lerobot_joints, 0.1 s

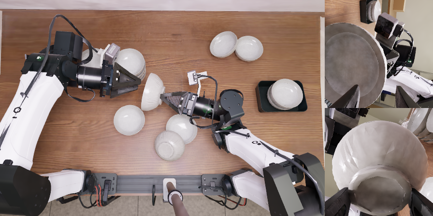R joints 17 81 21 60 -57 66, 261 -15 213, 26 97 0, 38 -11 -92, 56. L joints -4 87 73 -62 72 -15, 276 70 273, 0 -95 -30, 3 -30 95, 37. Camera 59 -4 785, 28 -1 -96, 1 -100 1
{"right_j1.pos": 17.5, "right_j2.pos": 81.3, "right_j3.pos": 20.6, "right_j4.pos": 60.4, "right_j5.pos": -56.5, "right_j6.pos": 66.4, "right_grip.pos": 58, "left_j1.pos": -3.6, "left_j2.pos": 87.3, "left_j3.pos": 72.5, "left_j4.pos": -62.3, "left_j5.pos": 71.7, "left_j6.pos": -14.7, "left_grip.pos": 38}

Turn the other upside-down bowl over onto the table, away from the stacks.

{"right_j1.pos": 17.5, "right_j2.pos": 81.3, "right_j3.pos": 20.8, "right_j4.pos": 59.9, "right_j5.pos": -56.5, "right_j6.pos": 66.2, "right_grip.pos": 17, "left_j1.pos": -6.7, "left_j2.pos": 84.3, "left_j3.pos": 68.4, "left_j4.pos": -48.8, "left_j5.pos": 70.2, "left_j6.pos": -26.1, "left_grip.pos": 39}
